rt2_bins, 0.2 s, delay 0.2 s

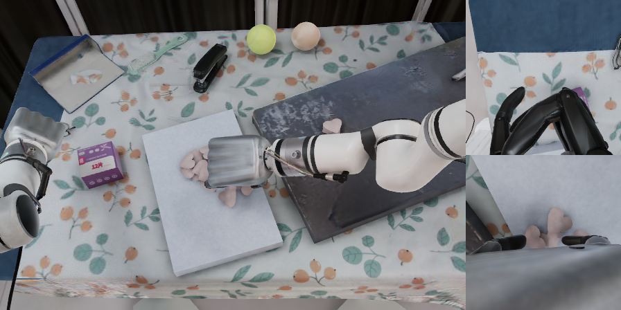R 365 71 49, 0 1 -100, -1 100 1, 44, tips -14 92 126, -24 130 141, -27 82 85, -45 82 84, -55 84 62. L 371 417 105, -13 11 -99, 99 -2 -13, 52, tips 31 87 124, 48 130 135, 39 81 78, 58 80 75, 65 81 53. Camera 21 16 740, 50 8 -86, 4 -100 -7

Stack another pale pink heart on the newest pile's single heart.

0 126 132 131 128 128 128 139 128 128 128 128 128 128 128 128 128 128 128 128 128 128 128 128 128 128 128 128 128 106 128 128 128 128 128 128 128 128 128 128 128 128 128 128 128
